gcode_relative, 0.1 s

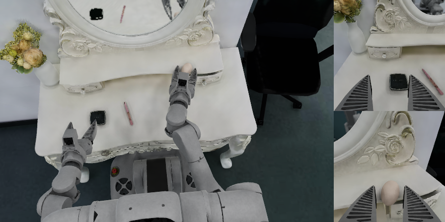R 602 -173 123, 87 -24 -44, -27 -96 0, 66. L 396 273 125, 83 0 -56, 0 -100 0, 89. Camera -18 -42 1237, 37 -2 -93, -10 -100 -1

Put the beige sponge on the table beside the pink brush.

T1 G91 G1 X1.1 Y-0.1 Z-3.2 A-0.2 B0.2 C-0.2 S60.8
T2 G91 G1 X0.0 Y0.0 Z0.0 A0.0 B0.0 C0.0 S90.4
